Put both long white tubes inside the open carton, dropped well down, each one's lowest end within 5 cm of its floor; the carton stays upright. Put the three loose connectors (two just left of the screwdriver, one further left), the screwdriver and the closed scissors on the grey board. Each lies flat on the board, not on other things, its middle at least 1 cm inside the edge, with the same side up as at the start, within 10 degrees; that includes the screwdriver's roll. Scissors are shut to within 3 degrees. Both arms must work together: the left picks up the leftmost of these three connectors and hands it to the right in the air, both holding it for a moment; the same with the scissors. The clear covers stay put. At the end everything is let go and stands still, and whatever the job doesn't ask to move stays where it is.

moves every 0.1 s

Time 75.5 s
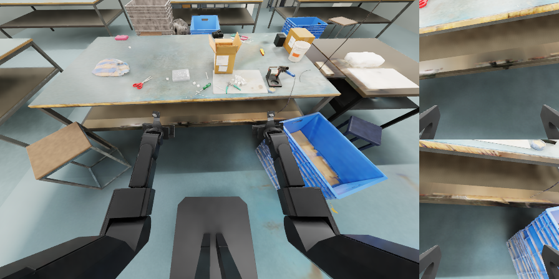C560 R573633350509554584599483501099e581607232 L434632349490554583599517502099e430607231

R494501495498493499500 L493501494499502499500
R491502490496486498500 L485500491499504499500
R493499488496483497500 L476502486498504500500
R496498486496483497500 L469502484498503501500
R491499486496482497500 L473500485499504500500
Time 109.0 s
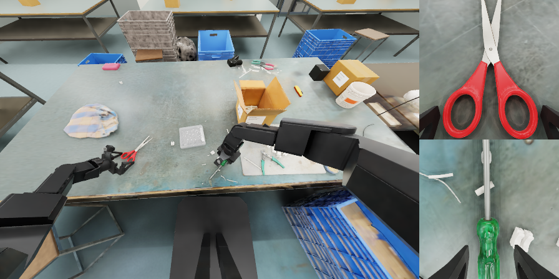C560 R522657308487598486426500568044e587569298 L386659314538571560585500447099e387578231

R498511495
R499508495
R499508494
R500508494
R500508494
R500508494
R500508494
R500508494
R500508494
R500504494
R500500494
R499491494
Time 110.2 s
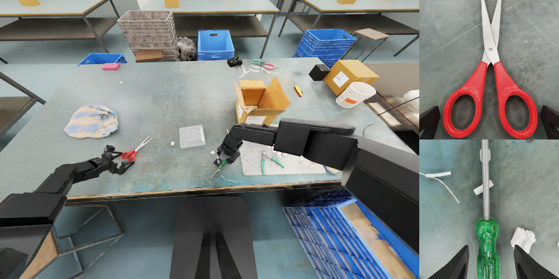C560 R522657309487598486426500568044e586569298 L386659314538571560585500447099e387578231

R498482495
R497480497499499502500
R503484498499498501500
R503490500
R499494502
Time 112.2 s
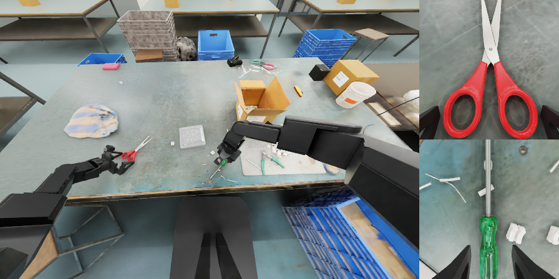C560 R522652308486598486425499567040e589568298 L386659314538571560585500447099e387578231

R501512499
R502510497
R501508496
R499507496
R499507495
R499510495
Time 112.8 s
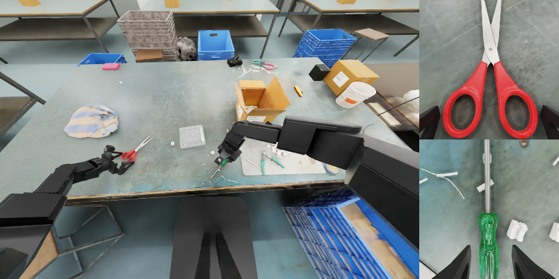C560 R523653309486598486426499567040e589568298 L386659314538571560585500447099e387578231

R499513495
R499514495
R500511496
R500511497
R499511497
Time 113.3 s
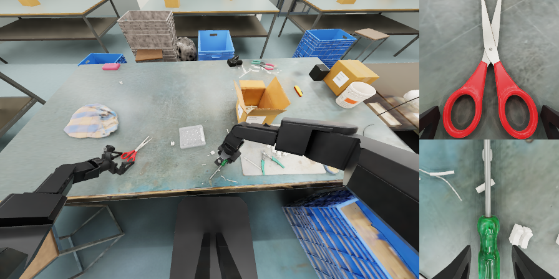C560 R523657309486598486426499567040e587569298 L386659314538571560585500447099e387578231

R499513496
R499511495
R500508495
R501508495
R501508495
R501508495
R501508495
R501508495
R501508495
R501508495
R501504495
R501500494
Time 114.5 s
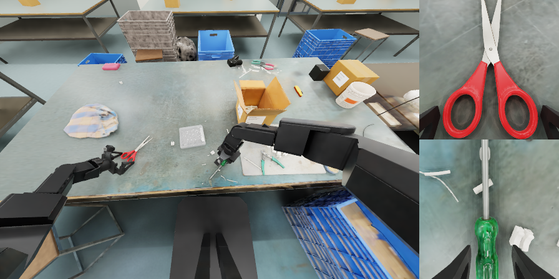C560 R522658309486598486426499567040e587569298 L386659314538571560585500447099e387578231

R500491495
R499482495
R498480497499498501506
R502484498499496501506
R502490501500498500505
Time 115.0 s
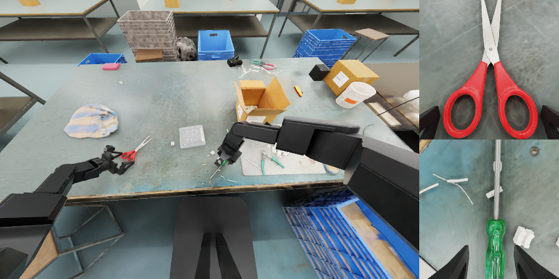C560 R523652306489598483424502565044e588568298 L386659314538571560585500447099e387578231

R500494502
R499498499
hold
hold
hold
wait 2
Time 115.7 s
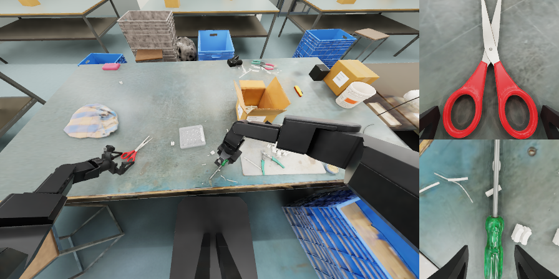C560 R523651306489598483424502565045e589567299 L386659314538571560585500447099e387578231

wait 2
R502502502499500502500
R504503504498501503500
R509505508499501501500
R510506509499502501500
R511508509499502501495
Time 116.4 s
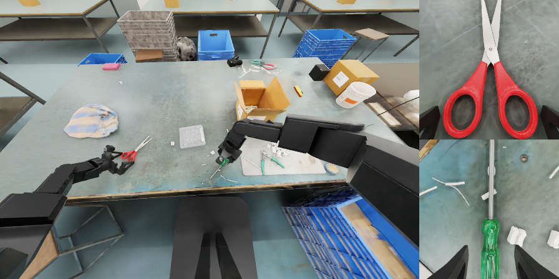C560 R522651307482596480424499565045e589566299 L386659314538571560585500447099e387578231

R512509509499502500495
R513509510498503500500
R511508510498503500500
R511507508
R509505506
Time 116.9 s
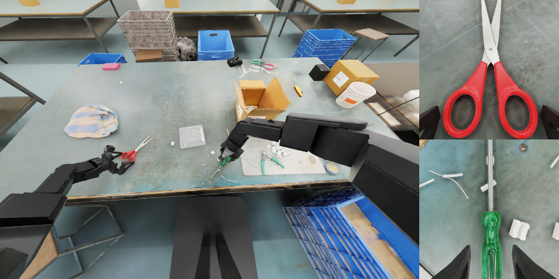C560 R524653309477594476426499567040e590565299 L386659314538571560585500447099e387578231

R507504504
R507504504
R507507504
R505509503
R503509502
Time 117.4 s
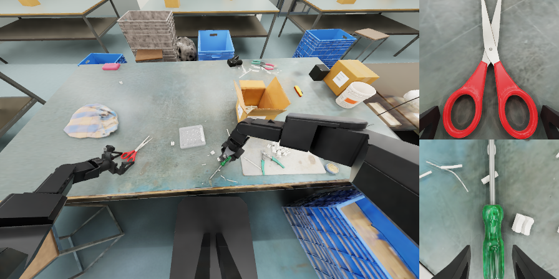C560 R526655310478595477426499568040e590565299 L386659314538571560585500447099e387578231

R500508500
R500509499
R499510498
R498510497
R495509497
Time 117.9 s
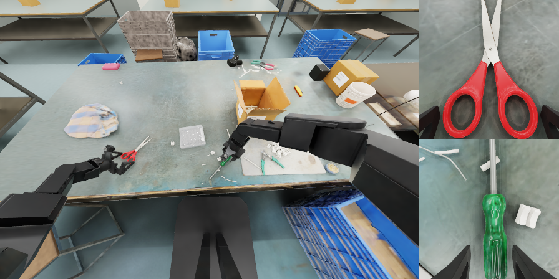C560 R527658312479595479427499569040e589565300 L386659314538571560585500447099e387578231

R495506496
R495505495
R496504495
R496504495
R496504495
R496504495
R496503495
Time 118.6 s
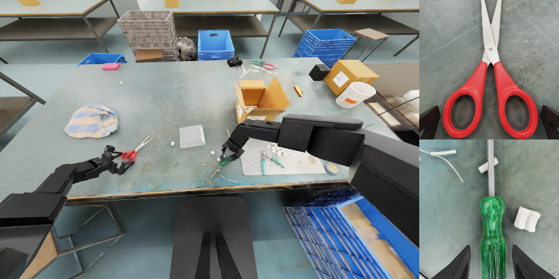C560 R527659311479595478427500568040e588566300 L386659314538571560585500447099e387578231

R498502497
hold
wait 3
R497500497500499500490
R495500495500499500490
R495500495500500501495
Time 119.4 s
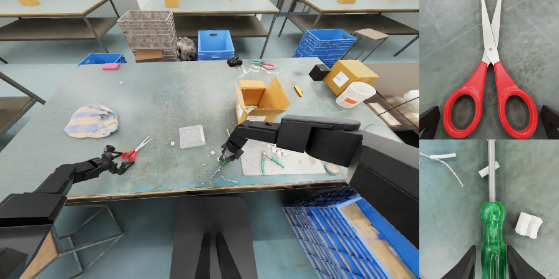C560 R526659311480595478426500568030e588566300 L386659314538571560585500447099e387578231

R494499493
R494498493
R492497493
R490496492
R489496491
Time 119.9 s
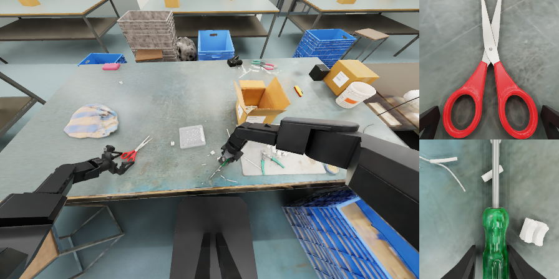C560 R526660309481596479427500568030e588568299 L386659314538571560585500447099e387578231

R487497490
R489497492
R490497493
R491497493
R491497493
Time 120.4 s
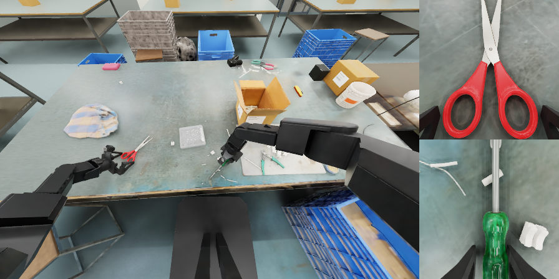C560 R525660308481596479427500568030e587568298 L386659314538571560585500447099e387578231

R491497493
R494497496
R498497500
R501498502
R502499502
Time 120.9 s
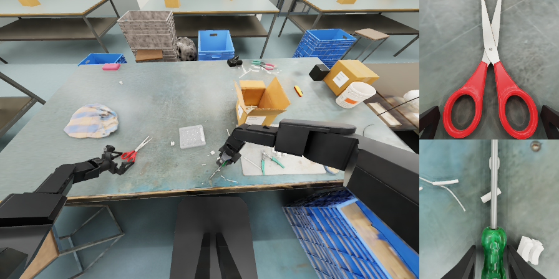C560 R522660306479595478426500567030e587569298 L386659314538571560585500447099e387578231

R502499502
R501499502
R501499502
hold
R501500501500500500477 L500500500500500500460
R500500500500500500477 L500500500500500500460
R501500500500500499488 L500500500500500500460
R500500500500500499488 L500500500500500500472
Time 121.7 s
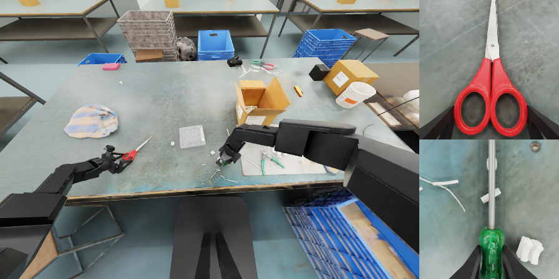C560 R522660306479595478426500568021e587569298 L386659314538571560585500447069e387578231

R500500500500500500488 L500500500500500500472
L500500500500500500472
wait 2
R505484499500501500490 L501484500
R510468497500502500490 L502468500
R522474494501505501490 L513464501502504500490
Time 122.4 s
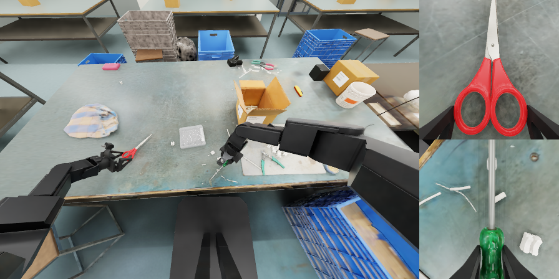C560 R524653305479595477428501569021e592568296 L388654315538571559585499447069e387578228

R532488495502508501490 L519470501502507501490
R537497489500510500490 L524478505503509501490
R536501483498509500490 L526485504502510501490
R534501482499509501490 L528493501500510501490
R534499485499509501490 L531496500500510500490
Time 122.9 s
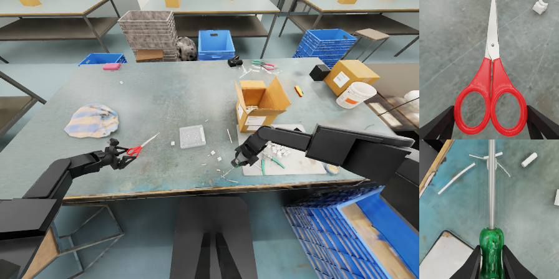C560 R541651301476595483440499580021e610565287 L399647316545571554577500436069e387578225

R536499485499509500490 L532496501501510500490
R536499487499509500490 L534497502501510500490
R535499487499509500490 L537497503501510500490
R537499489499509500490 L537495506501509499490
R537500490499509500490 L535494506501509499490
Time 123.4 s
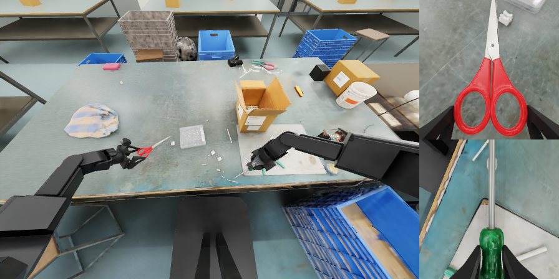C560 R558651297473595486453500588021e623561275 L413647316552572547567499426069e388580227

R538500492500510499490e523491473 L535494506502509499490
R538500493500510499490e521491474 L535495506502509499490
R538501494500509500490 L536496505501510500490
R539501497500509499490 L536495505501509500490
R540501498500510499490 L535494505502509500490
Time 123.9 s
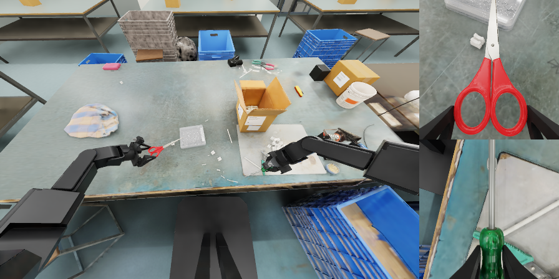C560 R574650295469595491467499595021e633555265 L428646317558572539557499418069e391583231

R542502496499510499490 L535494505502509499490
R547504497499511497490 L535495505501510499490
R548505498499511496490 L535495505501509499490
R546504498499511498490 L534495505501509500490
R546504499499511498490 L535495504501509500490
